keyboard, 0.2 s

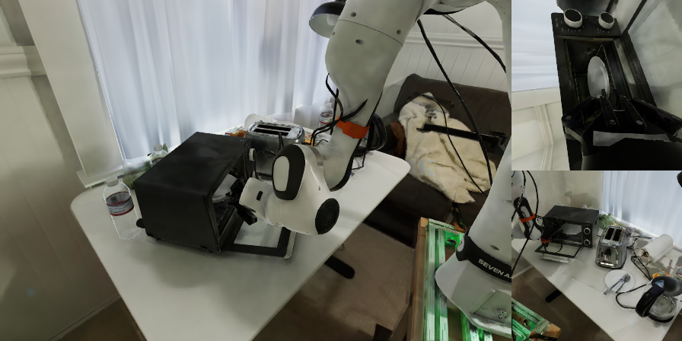R -63 454 590, -60 41 69, 26 91 -32, 20. Camera 563, 1 52 85, 100 -2 0

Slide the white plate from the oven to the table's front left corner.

> a5 r1 w6 x1
